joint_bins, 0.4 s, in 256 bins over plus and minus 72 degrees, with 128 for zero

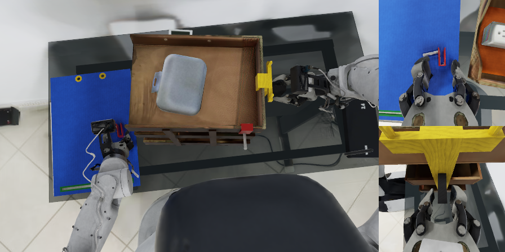R joints 39 -56 -94 -81 -29 -35 -59, 433 -253 228, 13 83 -54, 99 -14 1, 39. L joints -82 65 111 -109 68 30 -37, 388 250 53, 71 6 -71, 7 -100 0, 49. Camera 185 28 1056, 20 -2 -98, -11 -99 0

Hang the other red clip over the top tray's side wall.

128 128 128 128 128 128 128 85 125 130 129 136 127 126 132 106
